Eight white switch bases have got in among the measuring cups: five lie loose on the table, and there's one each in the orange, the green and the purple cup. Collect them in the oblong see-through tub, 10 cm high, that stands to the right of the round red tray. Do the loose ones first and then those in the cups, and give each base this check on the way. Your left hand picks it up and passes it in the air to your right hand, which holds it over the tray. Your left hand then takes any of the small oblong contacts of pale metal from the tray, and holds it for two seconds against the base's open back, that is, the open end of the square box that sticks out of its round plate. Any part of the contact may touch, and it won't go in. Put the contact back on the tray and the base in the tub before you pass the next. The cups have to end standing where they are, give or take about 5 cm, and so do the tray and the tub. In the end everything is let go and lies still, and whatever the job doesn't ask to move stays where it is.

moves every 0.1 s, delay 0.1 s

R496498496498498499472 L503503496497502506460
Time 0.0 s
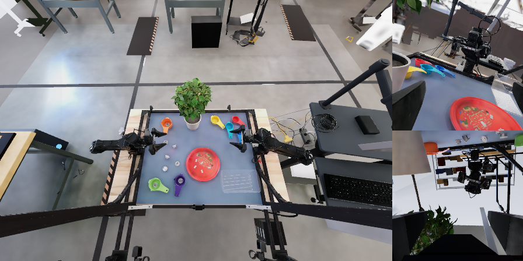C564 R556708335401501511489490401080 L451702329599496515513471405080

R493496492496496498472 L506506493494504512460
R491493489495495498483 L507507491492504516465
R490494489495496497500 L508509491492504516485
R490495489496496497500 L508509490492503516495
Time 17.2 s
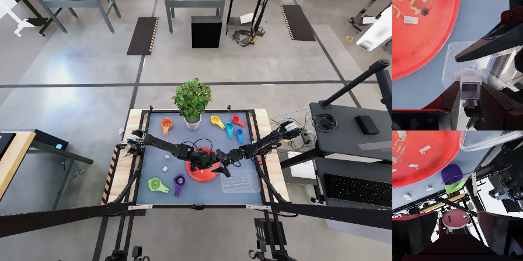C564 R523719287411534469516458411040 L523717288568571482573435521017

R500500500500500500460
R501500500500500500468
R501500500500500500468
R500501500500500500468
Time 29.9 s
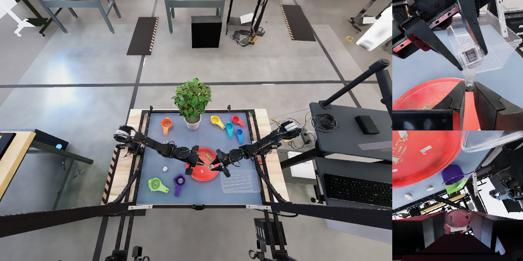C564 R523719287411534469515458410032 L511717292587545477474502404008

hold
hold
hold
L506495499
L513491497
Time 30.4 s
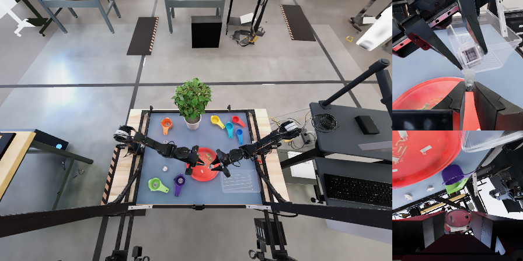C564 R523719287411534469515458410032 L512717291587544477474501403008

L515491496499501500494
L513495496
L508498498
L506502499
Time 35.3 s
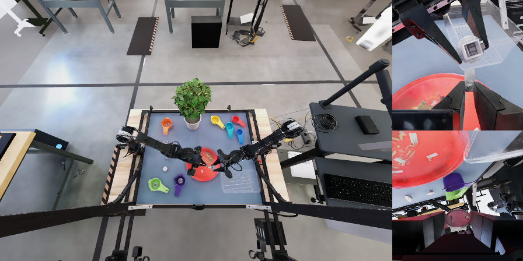C564 R526720286415542469518469407032 L514719291582552477473499404008

R508503496510496497490 L495508500501500504494
R508502497510496497490 L495508500501500505494
R511503497512495495490 L494510501502499508494
R508502497509496497490 L496508500502500506494
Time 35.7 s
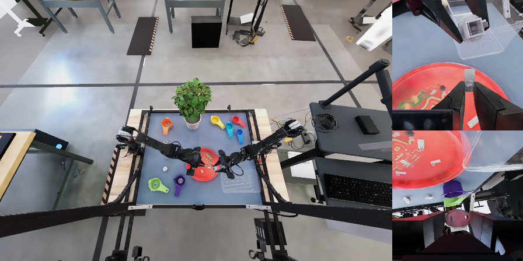C564 R530721284420552471525484404032 L511723291577560478473499404008

R509502497509495497490 L496508501502500506494
R511502496512493495490 L494511501502499508494
R508502496509494496490 L495508501502499506494
R508502496509494497490 L495509500502500506494
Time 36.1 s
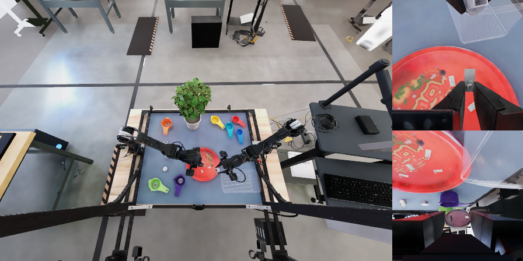C564 R534722283425561472533497406032 L509727291571568480474499403008

R511502496511493496490 L495511500502500508494
R509502497509495496490 L496509501502500506494
R509502497509494496490 L495508501502500507494
R511502496511492495490 L494511501503499509494
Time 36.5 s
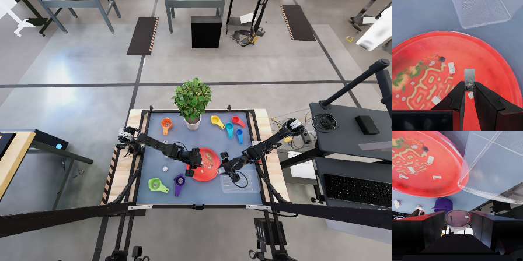C564 R537722282430566474539505408032 L507730291566573482474499403008

R508502496508493496490 L495508500502499507494
R509502497508493496490 L495509500502500507494
R512503495510492495490 L494511501502500508494
R509502496508494496490 L496508501501499506494
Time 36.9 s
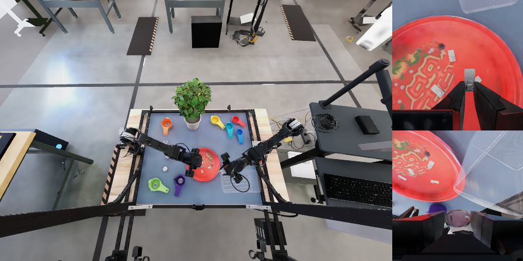C564 R542723280438575476551515415032 L505734292556582485475500403008

R508503497508493495490 L495508500502499506494
R511502496509491494490 L494510500502500508494
R509502497507493496490 L496508500502500506494
R509502497507493496490 L496508501502499506494
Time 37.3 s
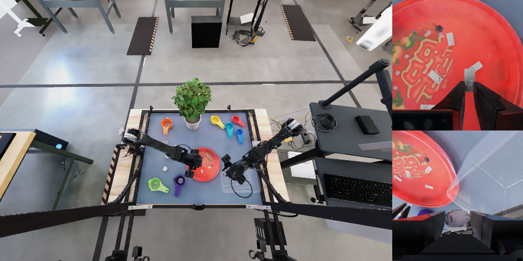C564 R546723279445581479560521423032 L502738292548587488476500403008

R511504496509490494490 L494510501502499508494
R508502496507492496490 L495508501502500506494
R508504497507492495490 L495509501502500505494
R510505496508490494490 L495511501502500507494
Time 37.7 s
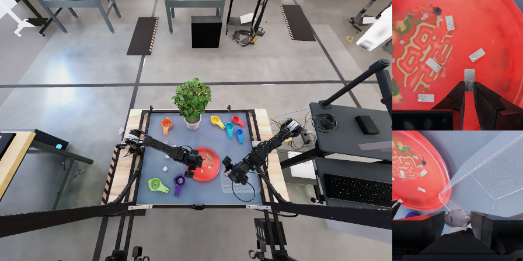C564 R548724278452586481569524431032 L501741292541590490476500403008

R508504497506492495490 L496508500501500505494
R508505497506492495490 L496508500501500505494
R510507497508490494490 L495511500502499505494
R508505497506492496490 L496508500501499504494
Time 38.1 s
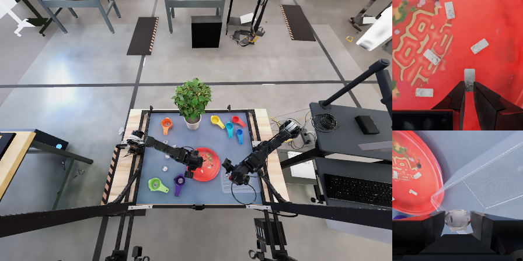C564 R552726277461591485579524444032 L498745292533594492476500403008

R506506498505491495490 L496508500501500504494
R508510497507489493490 L496510501501500504494
R509512496508486492490 L496512500501500504494
R508513497508486491490 L499510500
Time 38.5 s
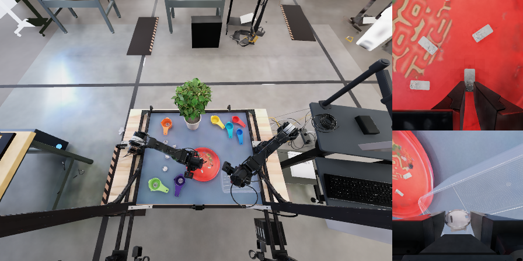C564 R556729275471595488589522459032 L497748293529596494477501403008

R506514499507486491490 L499508500
R507514498507485491490 L500506500
R506514498506485491490 L500505500
R506514498506486491490 L500504500
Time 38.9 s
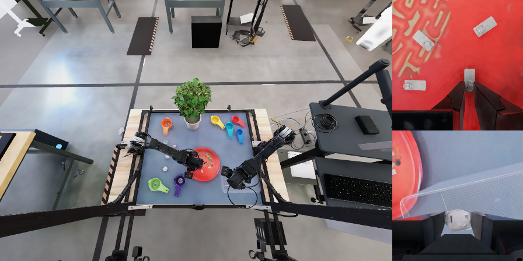C564 R558735275486599493597513479032 L496751293528596494477501403008

R505514498505486490490 L500503500
R505514499505485490490
R503515499503490493490 L500500500500500499514
R502516500501494496490 L500500500500500500513
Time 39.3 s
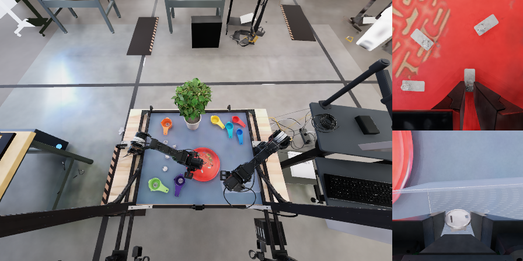C564 R560740275499600498600501499032 L496752293528596494477501403009

R502516500501497498490 L500500500500500500510
R502514500501497498490
R501510499 L500494500
R501509500 L500488500
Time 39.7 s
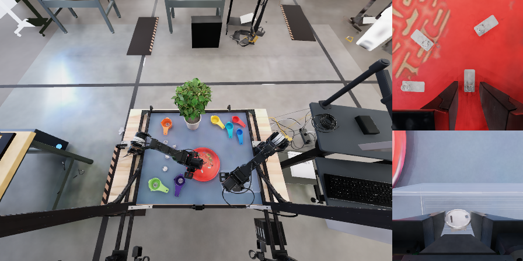C564 R560745275501600499600499501032 L496751293528596494477501403019

R500506500 L500490499
R501503501500500499514 L498491500
R501500500500500499513 L497489502500501500500
R500500500500500500511 L494488505500503500530
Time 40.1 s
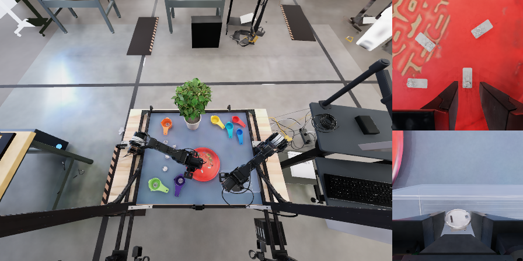C564 R560747275502600499600498501043 L496747293528596494477501403019

L491491507500503500530
R500495501500502501500 L488496508500504500519
R500489501499504502500 L487498508500505500500
R499485500499505502500 L488500508500505500500
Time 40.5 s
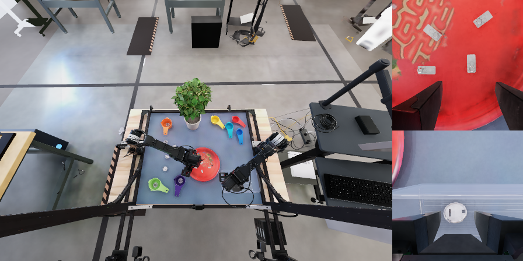C564 R560745275500600498600500499043 L492744296528596492471500404048

R498485500499505503500 L488499508500505499500
R498485500499505503500 L488499508500505499500
R499491500499504502500 L492499506500503500500
R497491500498509504500 L492500505500504500500
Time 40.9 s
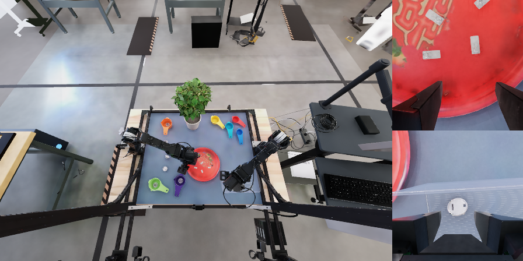C564 R560740275497600497600503493043 L487744299528596490465500406048

R496488501496514507500 L491499507499505499500
R494486502495518508500 L488500508499506499500
R494486502494517508500 L488500508500506499500
R496491501496510505500 L492500505500504500500
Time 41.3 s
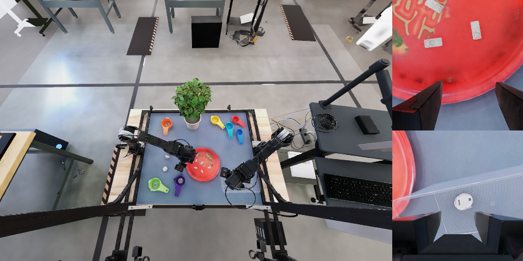C564 R558735275486599493595511472043 L483744301528595487459499409048

R496492501496510505500 L492500505500504500500
R494490502495514506500 L490500507500506499500
R491488503493518507500 L488500509500507499500
R490489503492517507500 L488500508500507499500
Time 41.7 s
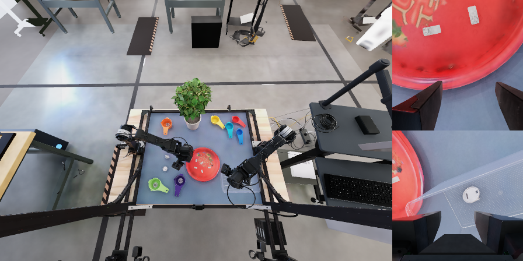C564 R555731276476597490587516453043 L479744304527595484452499412048

R494494502495510505500 L492500504500504499500
R493495503495510504500 L492500505500504499500
R490494504493513506500 L490500507499506499500
R487493505491517507500 L488500509499508499500
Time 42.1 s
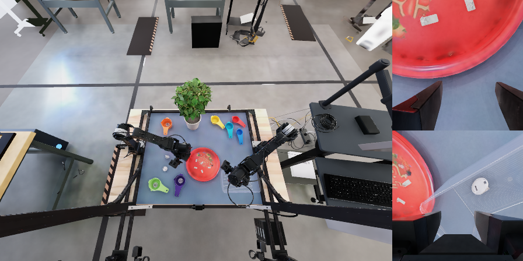C564 R552729277467593486577518438043 L475743306527594481446499416048

R487495505490517507500 L487500508500508499500
R487495505489516506508 L488500507500508499500
R486496505489515506508 L487500508500508499500
R491498502494509504505 L492500505499505499500
